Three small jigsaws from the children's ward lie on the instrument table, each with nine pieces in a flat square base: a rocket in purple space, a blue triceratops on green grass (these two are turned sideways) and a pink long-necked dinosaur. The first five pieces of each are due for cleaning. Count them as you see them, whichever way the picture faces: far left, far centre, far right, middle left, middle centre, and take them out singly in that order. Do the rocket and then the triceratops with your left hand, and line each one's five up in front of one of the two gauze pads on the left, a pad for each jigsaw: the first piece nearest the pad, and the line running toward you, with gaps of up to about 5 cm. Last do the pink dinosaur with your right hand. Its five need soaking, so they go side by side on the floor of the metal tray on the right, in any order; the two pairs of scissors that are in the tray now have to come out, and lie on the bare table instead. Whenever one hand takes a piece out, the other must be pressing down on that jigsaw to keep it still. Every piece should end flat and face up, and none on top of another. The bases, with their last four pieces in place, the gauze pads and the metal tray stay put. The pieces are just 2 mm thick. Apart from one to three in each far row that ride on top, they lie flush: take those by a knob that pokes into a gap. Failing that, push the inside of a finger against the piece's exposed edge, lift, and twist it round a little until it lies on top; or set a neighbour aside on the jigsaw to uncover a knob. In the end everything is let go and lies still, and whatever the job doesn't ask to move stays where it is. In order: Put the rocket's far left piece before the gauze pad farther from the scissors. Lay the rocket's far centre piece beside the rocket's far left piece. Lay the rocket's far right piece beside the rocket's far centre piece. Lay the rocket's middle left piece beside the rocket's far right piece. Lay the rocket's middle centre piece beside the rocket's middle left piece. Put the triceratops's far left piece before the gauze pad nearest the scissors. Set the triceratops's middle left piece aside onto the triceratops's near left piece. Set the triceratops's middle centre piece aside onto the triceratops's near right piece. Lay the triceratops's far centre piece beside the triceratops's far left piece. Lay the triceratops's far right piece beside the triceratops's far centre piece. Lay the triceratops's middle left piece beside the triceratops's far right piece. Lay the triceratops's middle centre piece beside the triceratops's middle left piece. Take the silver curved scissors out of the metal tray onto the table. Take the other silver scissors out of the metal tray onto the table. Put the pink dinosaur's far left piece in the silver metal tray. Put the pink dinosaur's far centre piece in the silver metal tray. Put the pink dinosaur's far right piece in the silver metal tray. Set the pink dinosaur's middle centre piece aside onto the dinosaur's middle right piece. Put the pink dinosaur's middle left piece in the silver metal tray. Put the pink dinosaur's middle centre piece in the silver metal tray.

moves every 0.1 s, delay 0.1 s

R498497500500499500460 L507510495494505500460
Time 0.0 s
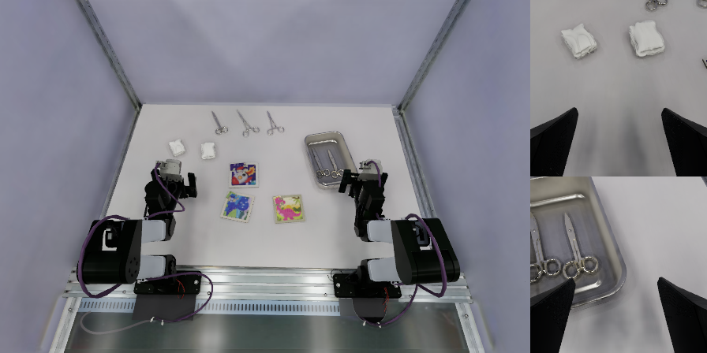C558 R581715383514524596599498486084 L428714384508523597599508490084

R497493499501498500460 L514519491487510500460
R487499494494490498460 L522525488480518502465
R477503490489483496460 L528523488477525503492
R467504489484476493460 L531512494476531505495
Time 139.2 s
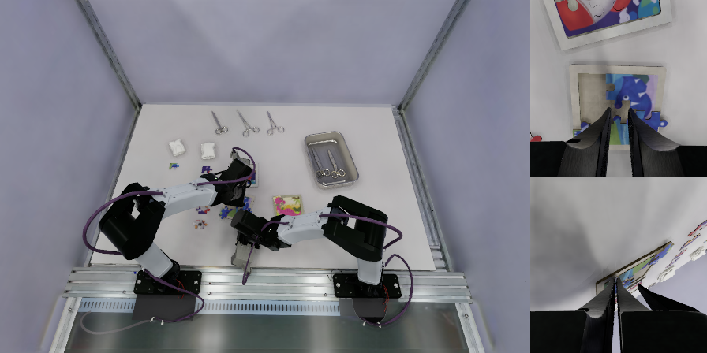C558 R480734347452580537417446510000 L477727367513585550597500476015

R502503499 L502494503
R502503498 L500495502
R502503498 L499497501
R502503499
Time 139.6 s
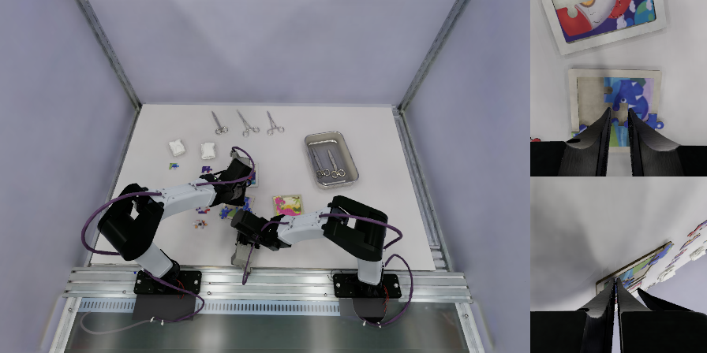C558 R480734347452580537417446510000 L477726368514584552597498476015

R502503498
R502503498 L499501499
R502503498 L499501499
R502503498 L498501499
R502503499
R502503498 L499501499
R502503499
R502503499
R502503499 L501501500499502501500
R502503499 L502501501499504501500
R502503498 L501503501499504502500
R502503498 L501504502498504502500
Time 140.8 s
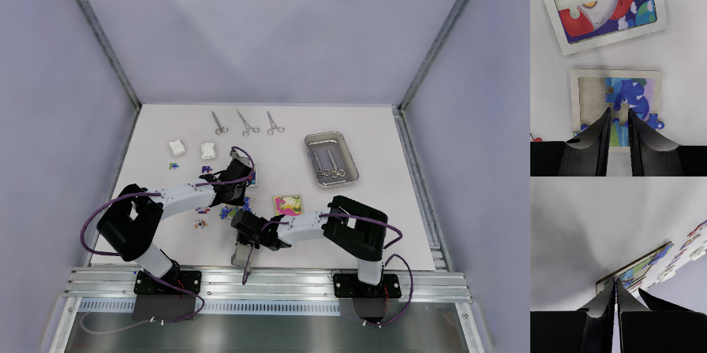C558 R480734347452580537417446510000 L477726368514584553597499476015

R502503498 L501507501497503502500
R502503498 L501509501497502502500
R502503499 L501510500496502502500
R502503499 L502509500496502502500
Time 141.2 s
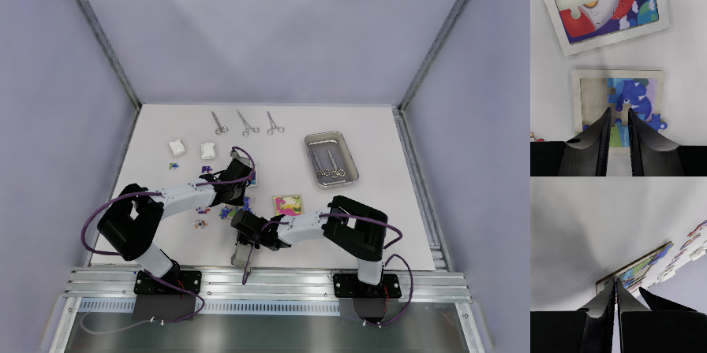C558 R480734347452580537417446510000 L477727368513584552597500475015

R502503498 L502507501497502501500
R502503499 L503505501498502501500
R502503498 L503504501
R502503498 L503504501
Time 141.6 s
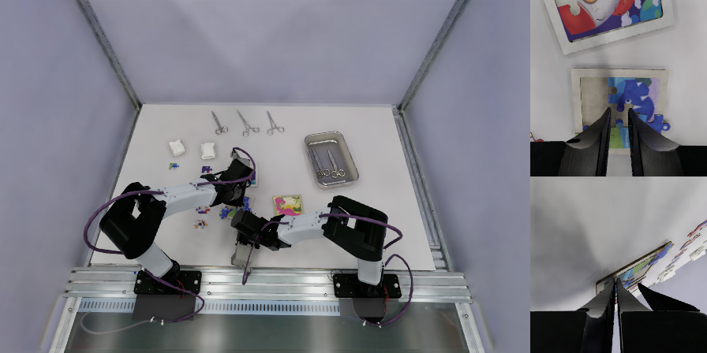C558 R480734347452580537417446510000 L476728368512585551597501475015

R502503498 L503504501
R502503499 L503503501
R502503499 L504501502
R502503498 L504498503
R502503499 L504496503
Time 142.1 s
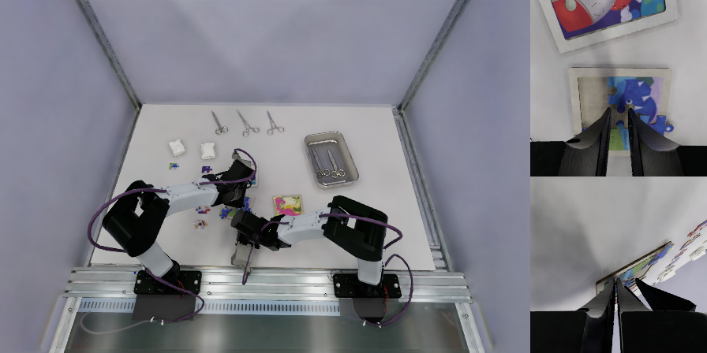C558 R480734347452580537417446510000 L476730367512586550597502474015

R502503498 L502497502
R502503498
R502503499
R502503499
